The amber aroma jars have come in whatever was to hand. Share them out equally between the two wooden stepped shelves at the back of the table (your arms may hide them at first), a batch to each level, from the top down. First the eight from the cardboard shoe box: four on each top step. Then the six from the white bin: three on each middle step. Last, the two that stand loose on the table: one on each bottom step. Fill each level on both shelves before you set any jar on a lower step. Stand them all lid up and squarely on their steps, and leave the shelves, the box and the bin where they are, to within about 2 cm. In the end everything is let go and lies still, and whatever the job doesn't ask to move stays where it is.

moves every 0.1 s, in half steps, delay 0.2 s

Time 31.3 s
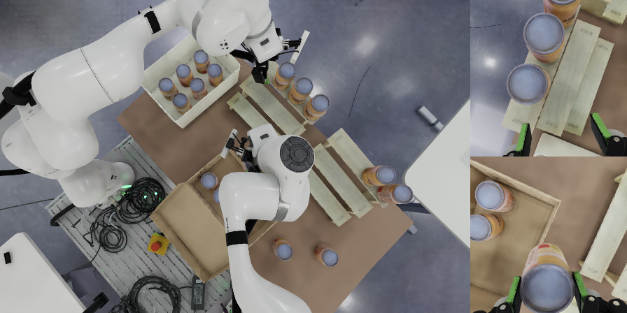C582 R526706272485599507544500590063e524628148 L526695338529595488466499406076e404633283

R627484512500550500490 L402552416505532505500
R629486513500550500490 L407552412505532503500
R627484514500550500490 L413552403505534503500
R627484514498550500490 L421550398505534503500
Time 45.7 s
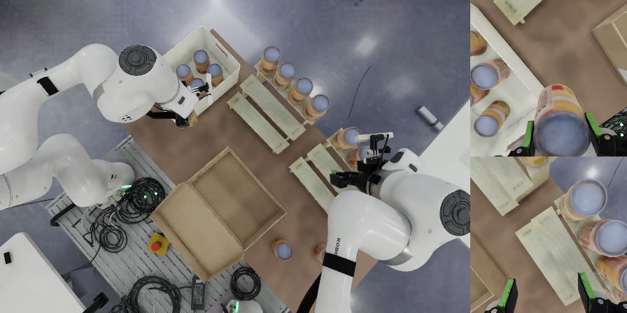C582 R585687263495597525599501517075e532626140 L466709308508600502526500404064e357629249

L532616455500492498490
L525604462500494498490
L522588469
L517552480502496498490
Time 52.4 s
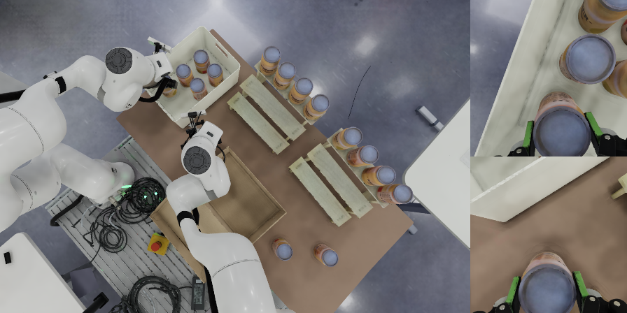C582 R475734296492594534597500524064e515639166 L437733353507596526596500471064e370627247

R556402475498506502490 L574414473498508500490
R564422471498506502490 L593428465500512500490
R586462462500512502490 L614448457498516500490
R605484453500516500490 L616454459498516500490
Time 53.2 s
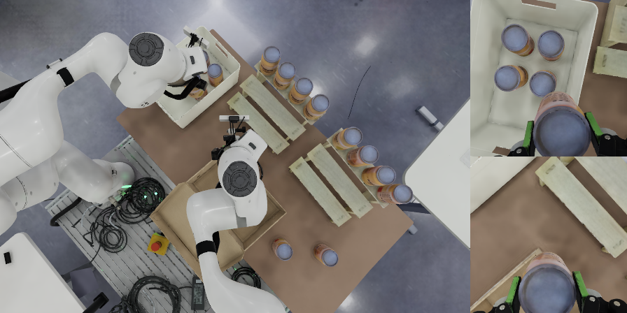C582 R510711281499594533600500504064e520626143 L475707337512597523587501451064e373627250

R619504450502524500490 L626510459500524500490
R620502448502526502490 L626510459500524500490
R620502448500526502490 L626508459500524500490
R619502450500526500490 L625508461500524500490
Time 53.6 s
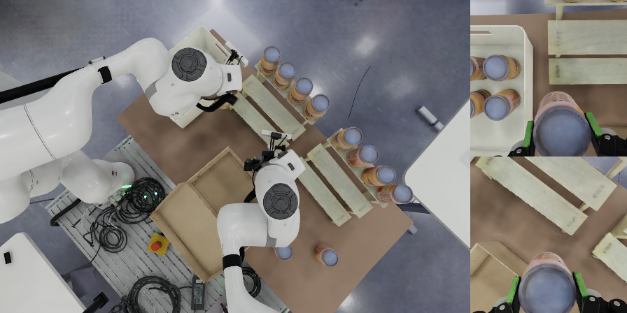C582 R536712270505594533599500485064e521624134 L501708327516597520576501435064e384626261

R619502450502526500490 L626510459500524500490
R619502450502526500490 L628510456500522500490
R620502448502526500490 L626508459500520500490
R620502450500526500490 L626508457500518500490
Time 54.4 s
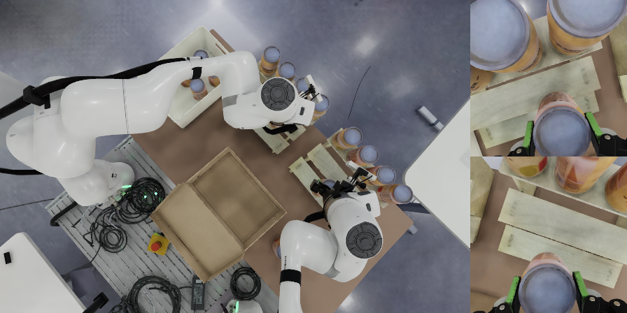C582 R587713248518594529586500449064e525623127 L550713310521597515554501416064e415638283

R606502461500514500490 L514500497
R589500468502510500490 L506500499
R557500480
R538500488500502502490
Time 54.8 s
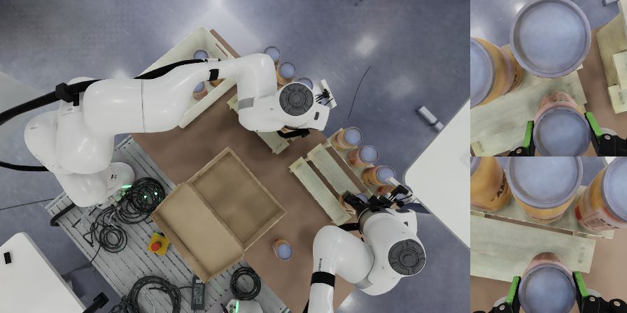C582 R610714239521594527579499439064e528623128 L555713308521597515553501415064e421642285

R512500500
R505498503
hold
hold
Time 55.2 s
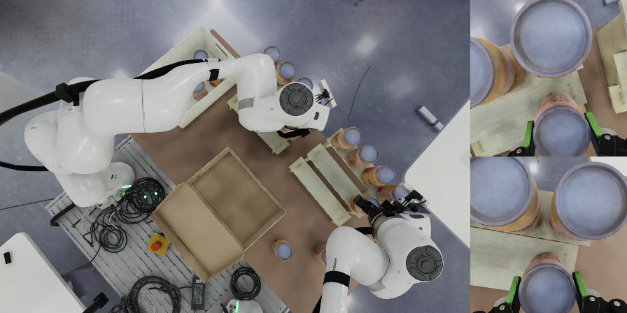C582 R615714237521594526579500438064e530624130 L555713308521597515553501415064e421643285

hold
L509508506500502498490
L519518513
L521526514
L518528511498500500490
L511518504
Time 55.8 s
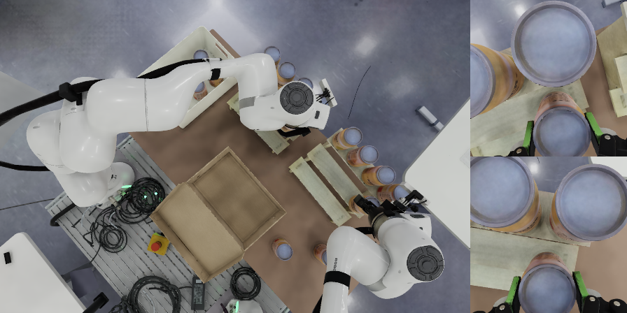C582 R615714238521594527579500439064e530624130 L557716310522596514553500415064e423644286

L505510503
L502506502500500500514
L502504500500500500512
L502502500500500500512
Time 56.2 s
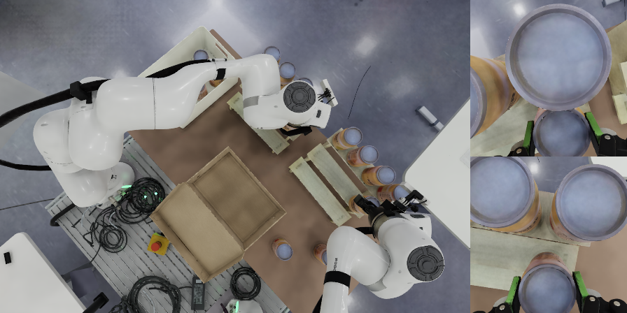C582 R615713238521594527579500439064e530624130 L558719311522597514553500415064e425646287

L502500500500500498505
L498486500
L494472499
L482442500
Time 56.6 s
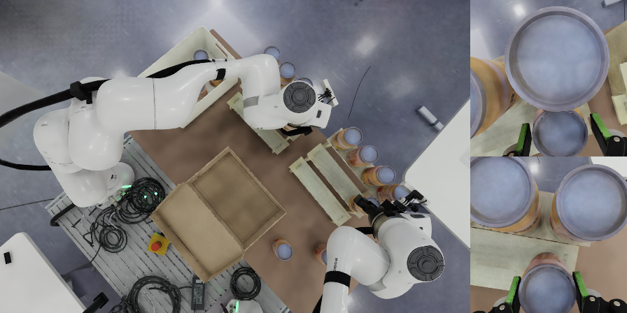C582 R615713238521594527579500439064e530624130 L559718311523596514553500415076e424645287

L476424501498498502500
L454442513498492502500
L440474524497488505500
L410516540497476505500
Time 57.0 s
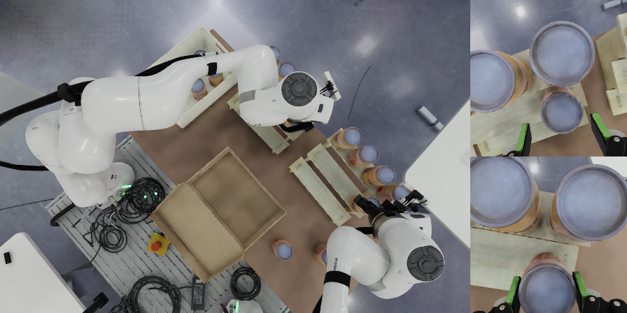C582 R615713238521594527579500439064e530624130 L554704312522596515556500417076e419641284

L394526550496468503500
L380534550495460503500
L381534550495458503500
L386536551495454503500
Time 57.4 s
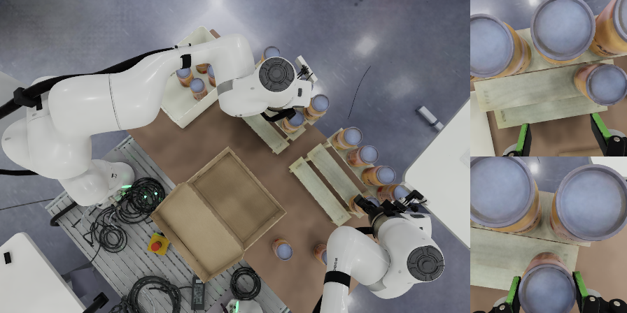C582 R615713238521594527579500439064e530624130 L532707322515598516573500432076e408634280

L387536549493452504500
L383534550493452504500
L384532552492452502500
L385534549492454502500
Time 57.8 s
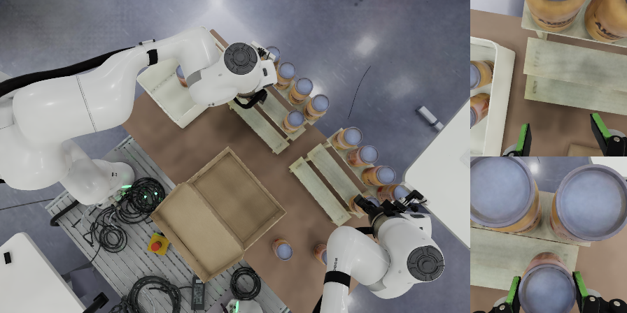C582 R615713238521594527579500439064e530624130 L508714333506599515593500462076e396629275

L386534551492456500500
L390540550494462499500
L389544548496466499500
L410554538496476501500
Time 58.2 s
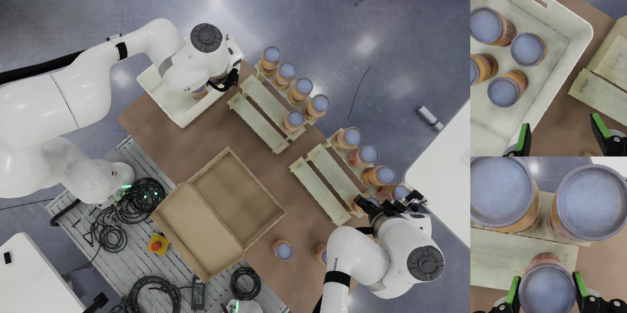C582 R615713238521594527579500439064e530624130 L484720345501599511600499495076e388627271

L431558530498484500500
L463550518498492498500
L478536511500496498500
L495514503
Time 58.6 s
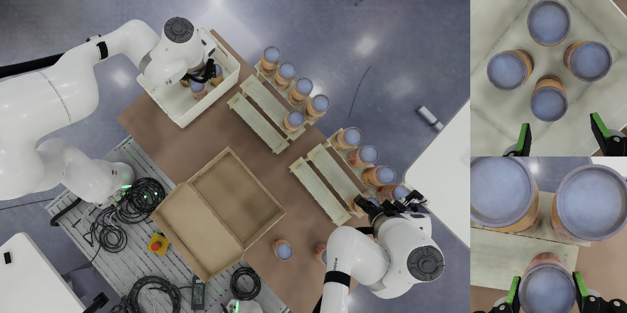C582 R615713238521594527579500439064e530624130 L469731352500600509600499509076e385626269

L500506500
hold
hold
hold
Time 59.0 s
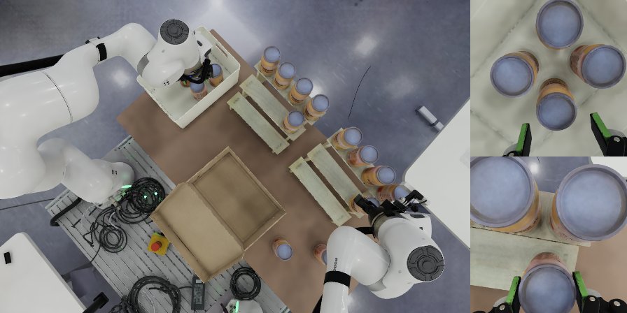C582 R615713238521594527579500439064e530624130 L468732352500600509600499509076e385626269

hold
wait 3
L498516500
L496534501498500502500
L496556501
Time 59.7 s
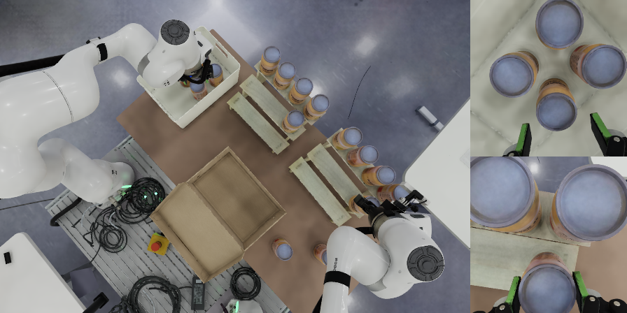C582 R615713238521594527579500439064e530624130 L468733352500600509600499509076e386626271

L500564502
L500550502
L498532500
L498508502500500500468
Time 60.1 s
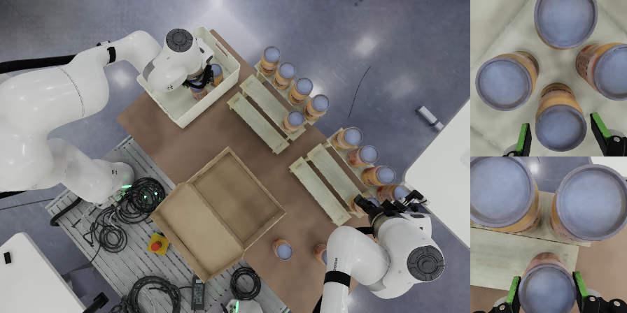C582 R615713238521594527579500439064e530624130 L467745352499600508600500509076e388627274

L500502500500500500468
L500500500500500500471
L500500500500500500481
L500482498500500500481
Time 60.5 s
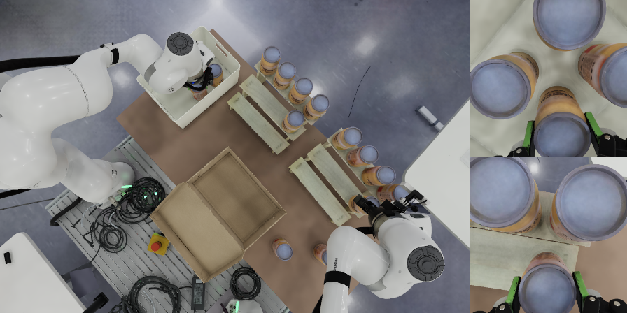C582 R615713238521594527579500439064e530624130 L467746352499600508600500509064e389627275

L502464498500500500481
L505416495
L511384492500502500490
L520362488498506500490
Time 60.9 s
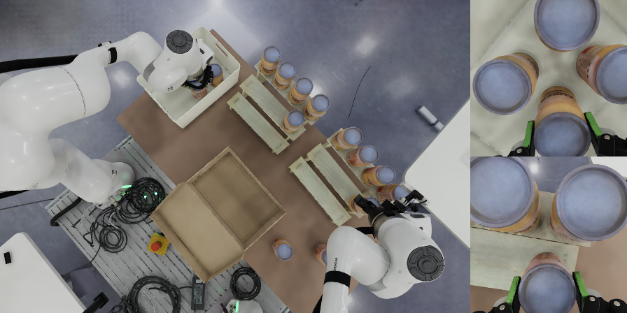C582 R615713238521594527579500439064e530624130 L468740352499600509600500509063e387627272

L526364485498508500490
L537382482498512500490
L543396481498516502490
L566438471498528502490
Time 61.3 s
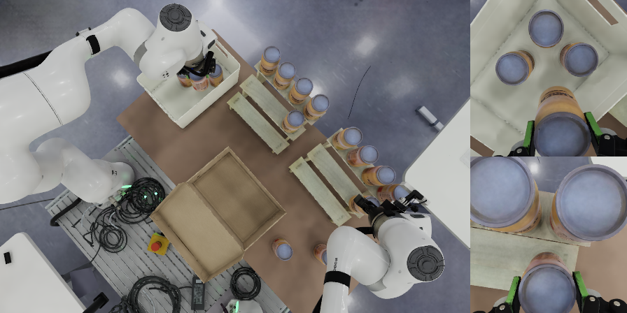C582 R615713238521594527579500439064e530624130 L473712350500600510600499503063e384626268

L586468469498538500490
L608506460498552500490
L618516458498564500490
L624520455500568500490
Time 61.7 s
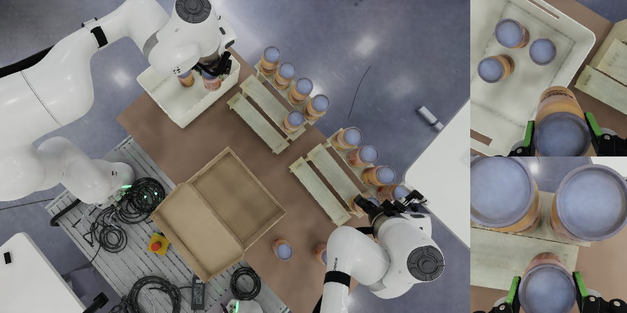C582 R615713238521594527579500439064e530624130 L490704343502600509597500475063e389627271

L624520455500568500490
L622518457500566500490
L624518457500564500490
L613516461500550500490
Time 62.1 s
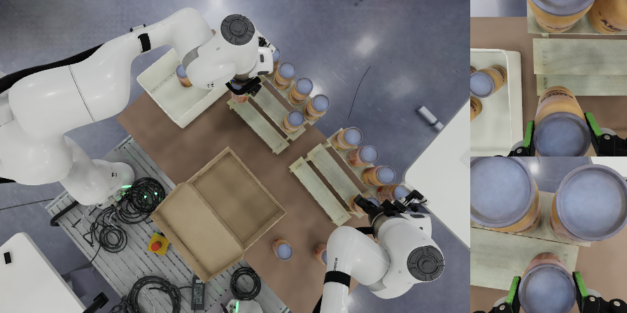C582 R615713238521594527579500439064e530624130 L516709333506600507572500431063e403632280

L599514464500538502490
L565504479500522502490
L540500486500512502490
L513496495
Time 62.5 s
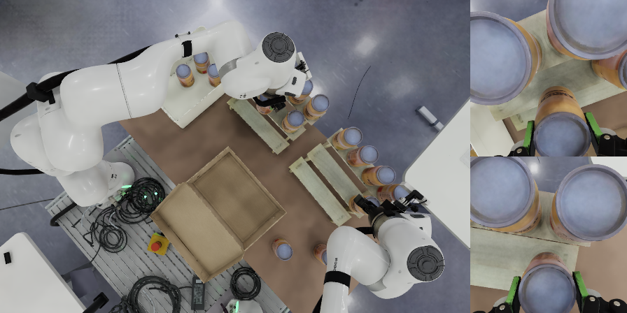C582 R615713238521594527579500439064e530624130 L537714326508600505549500413063e415639286

L502496498
L498496498
hold
hold
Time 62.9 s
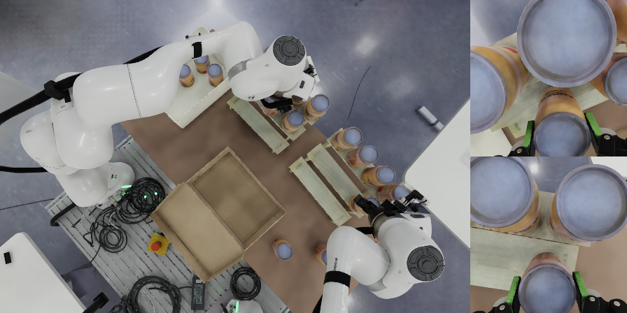C582 R615713238521594527579500439064e530624130 L539713325507600505547501412063e418641287

hold
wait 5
L507510507
L515518513
L520528517500500498490
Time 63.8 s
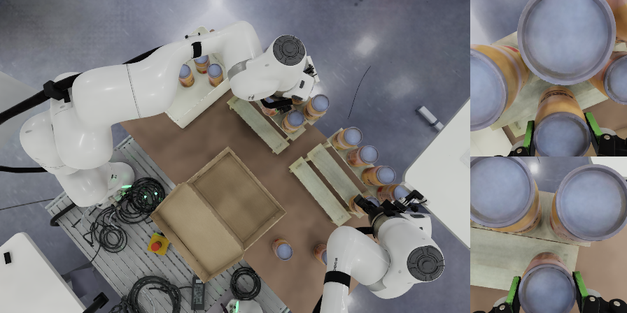C582 R615713238521594527579500439064e530624130 L538713325507600505547501412063e419642288

L519530515
L509520506
L505512503
L502506502500500498514
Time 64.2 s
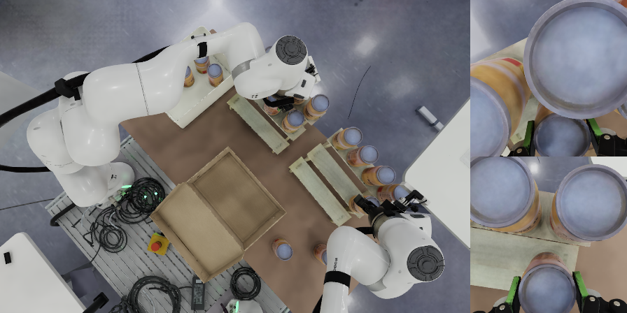C582 R615713238521594527579500439064e530624130 L541719328508600504547500412063e421644289

L500506502500500498513
L500502500500500500513
L500500498500500500505
L500482498
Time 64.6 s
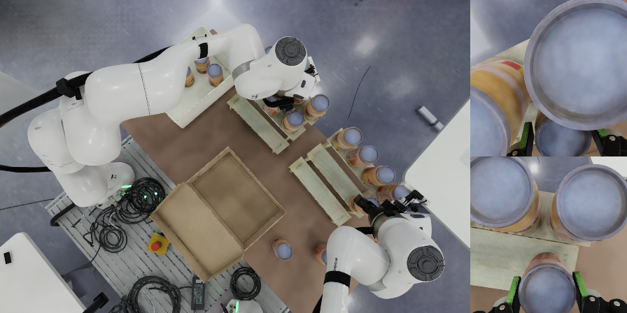C582 R615713238521594527579500439064e530624130 L542719328508600504547500412077e421644289

L498468498
L490436500
L484418501498498500500
L465434511500494498500
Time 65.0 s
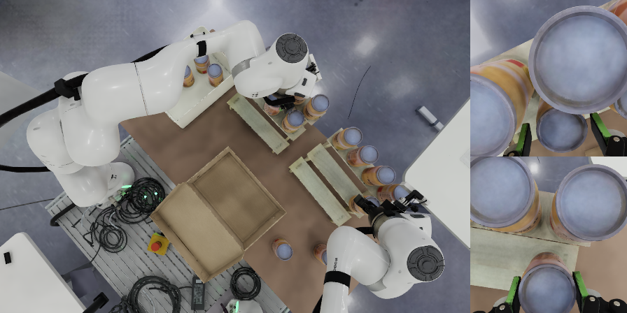C582 R615713238521594527579500439064e530624130 L541712328508600505547500412076e420643288

L451464520501492496500
L427508531504484491500
L414526539507480486500
L397542545511474484500
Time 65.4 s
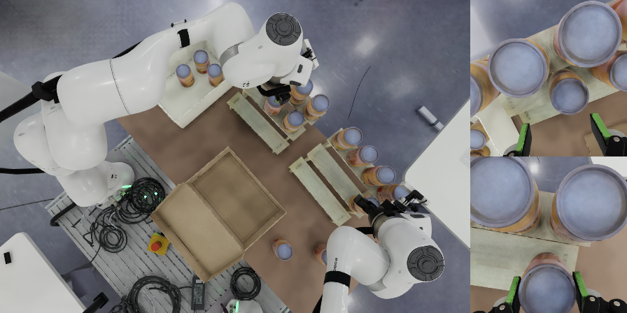C582 R615713238521594527579500439064e530624130 L532702332511599507553500415076e411637284

L393546546515468481500
L389550547518464480500
L387550547520462480500
L386550551523460481500
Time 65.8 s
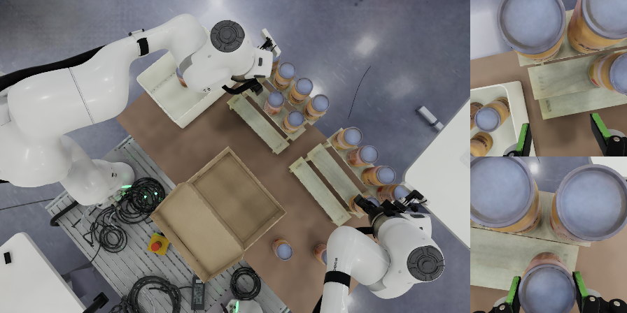C582 R615713238521594527579500439064e530624130 L510710343520596520571500430076e394628274

L386548553523460483500
L386548553526460485500
L386546551526460487500
L386546551525464491500
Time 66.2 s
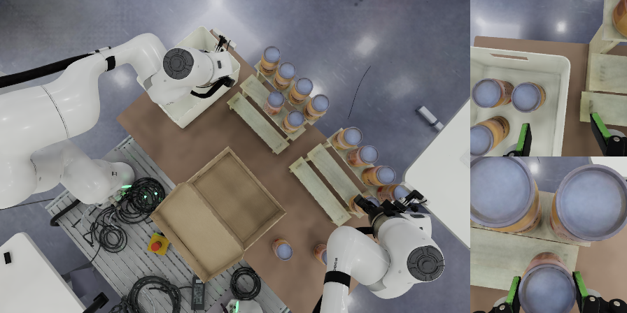C582 R615713238521594527579500439064e530624130 L486720354522588541589499454076e382626263

L388546551523468493500
L401540546519474494500
L414538538516482497500
L444524525510490498500
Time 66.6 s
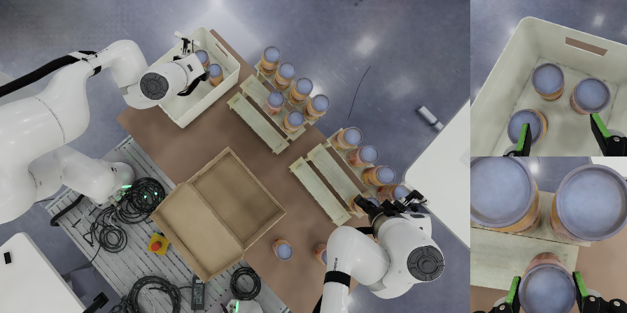C582 R615713238521594527579500439064e530624130 L462729365514579559597500477076e381626256

L467514517506494499500
L491506504
L498504498
hold
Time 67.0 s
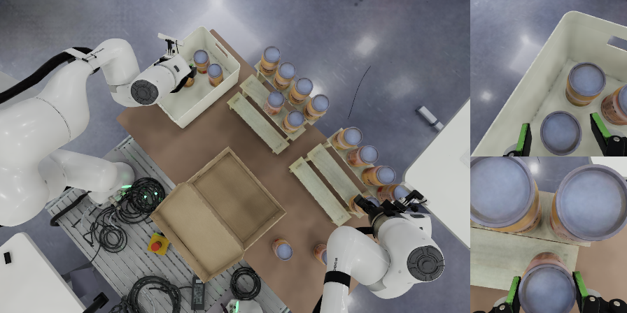C582 R615713238521594527579500439064e530624130 L454732369511576564598500482076e384626254

hold
L500504498
L500504498
hold
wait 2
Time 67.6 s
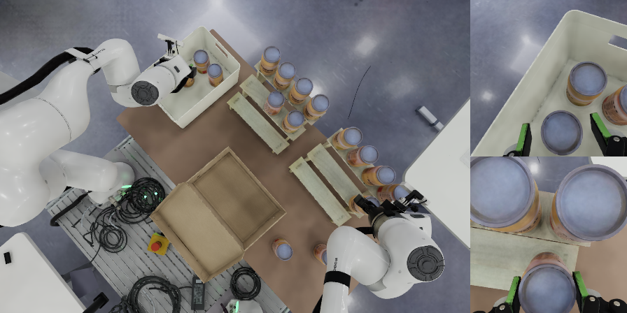C582 R615713238521594527579500439064e530624130 L454732369511576564598500482076e385626254

R505510505 L500518498
R513518512 L500532498
R515526515 L500554498
R513526512502500498490 L500564502
R505518505 L503550504
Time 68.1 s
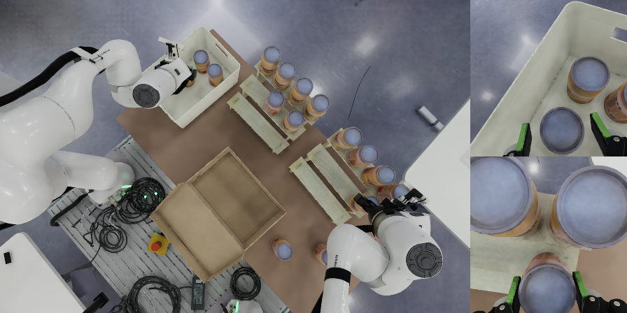C582 R617717240521594526579500439064e531624132 L453738368511576564598500482076e388627257

R500512500 L507530503
R500506498500500500514 L505508503500500500468
R500504500500500500512 L500506500498500500468
R500502500500500500512 L500500502498500500471
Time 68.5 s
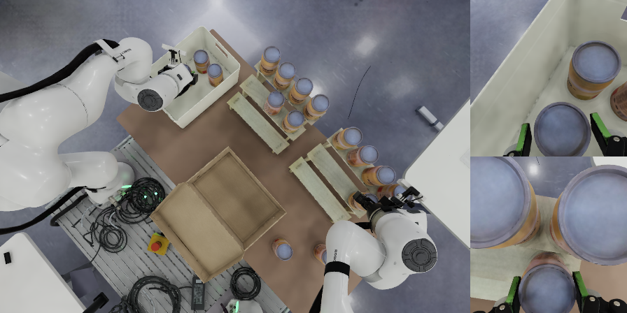C582 R617720240521594527579500439064e533625134 L454746368512576564598500482073e392627262

L500500502500500500480
R497484495 L504482497500500500480
R494470491 L507466496500500500480
R489440474 L523426483500502500490
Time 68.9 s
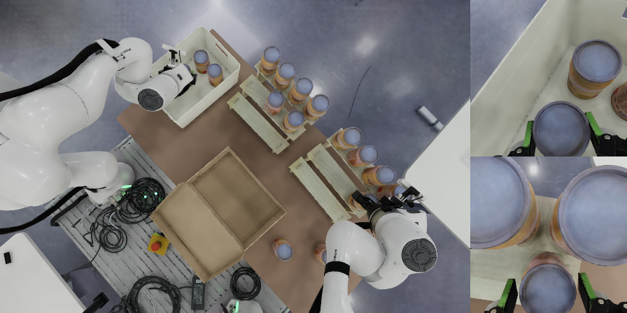C582 R617719240522594527579500439076e532625132 L454745368512577563598500482064e391627261

R488422460498502500500 L535404471500504500490
R497434431498508500500 L554390453500508500490
R506460415498512500500 L559394446500508502490
R519492388498518500500 L566402444498510500490
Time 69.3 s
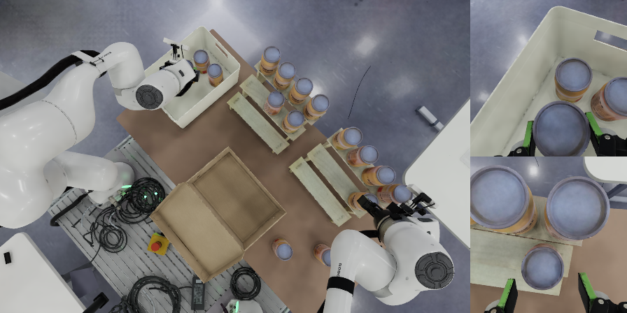C582 R616704233522594527577500437076e527623125 L461727363515576563598499479064e383627251

R520500374496524503500 L571402445498512500490
R522502363496530503500 L580418439498514500490
R521502367496530503500 L588436431498516502490
R519504372498528502500 L599462423498520502490
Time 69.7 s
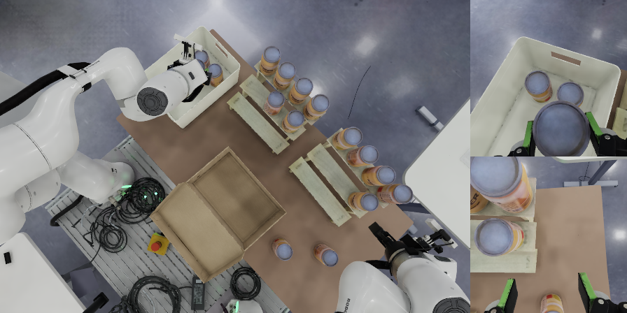C582 R621703208524595521565500424076e520622113 L476707351520576562595499470064e374628245

R521504369498528502500 L603474422498522500490
R518504384498522500500 L605482422498524500490
R513504402498516500500 L607478422498526500490
R506504438498508502500 L607478422498526500490
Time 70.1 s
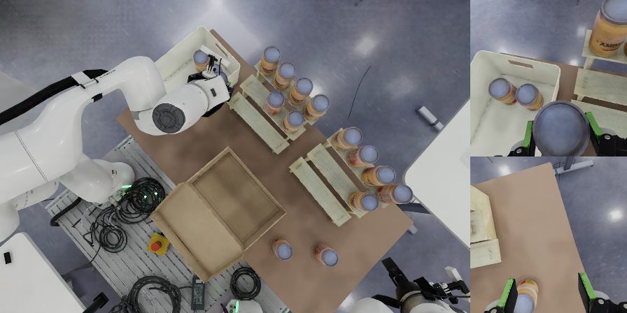C582 R626703182527595515549500413076e512624104 L498701335530576558589500455064e375627248

R504504458 L605480422498526502490
R499504486 L605480422498526502490
R499502494 L607478422500526500490
R497502496 L607478422500528500490
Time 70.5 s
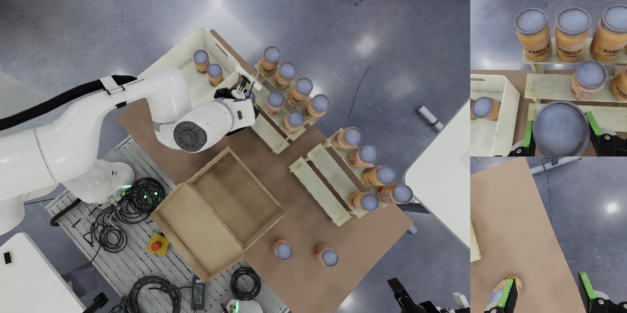C582 R628703173527595513546500411076e509624101 L520696318540576550578500438064e382626255

R497502496 L607480422500528502490
R497502496 L609484421498526502490
R497502496 L609492421500526502490
L609512421500526502490
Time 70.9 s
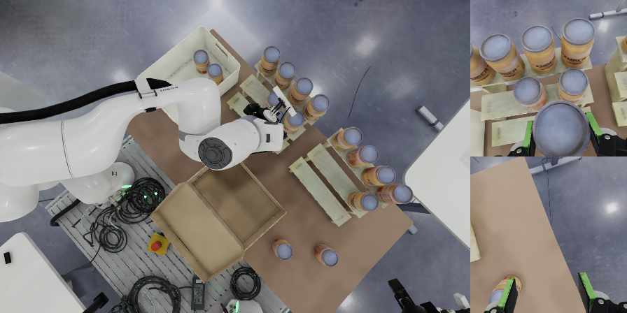C582 R628703172527595513546500411076e509624101 L542692301550576541564500423064e394628264

L607524424500526500490
L607534424498524500490
L605536424500522500490
L605538424502520500490
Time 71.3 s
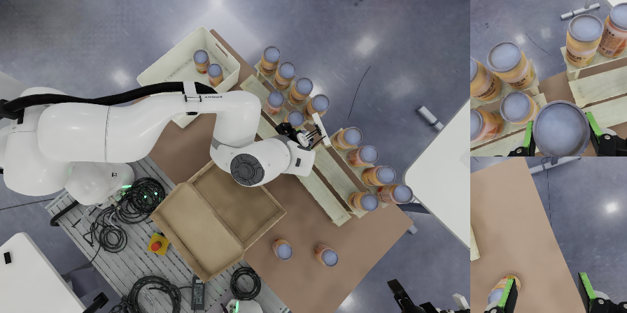C582 R627703172526596513546500411076e509625101 L564697284557577530548499412064e411635275

L605538424502518500490
L606538426500516500490
L606536426500516502490
L593530435502514502490
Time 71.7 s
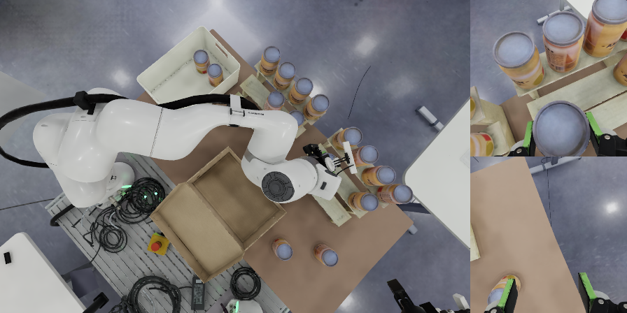C582 R627703172526596513546500411076e509625101 L585706267561576522535499406064e430649279

L580526443502510502490
L552514465
L531508482500502500490
L511500496
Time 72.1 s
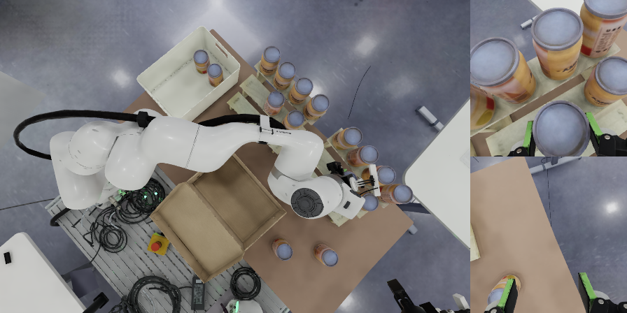C582 R627703172526596513546500411076e509625101 L601712255562577517527500404064e444664275

hold
L499502496
L499502496
L499502496
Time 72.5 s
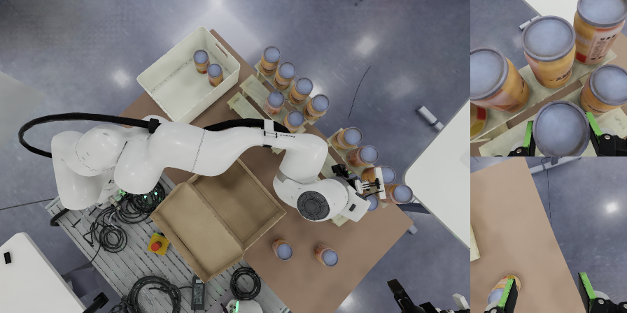C582 R627703172526596513546500411076e509625101 L602712255562577517527499404064e446667273

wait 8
L508508509
L513518516
L518528517502500500490
L516530511
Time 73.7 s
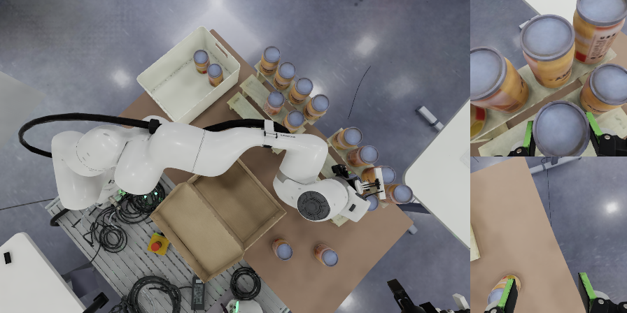C582 R627703172526596513546500411076e509625101 L603714256562577517527500404064e447669272

L509518504
L505510503
L500504502500500500514
L500504500500500500513
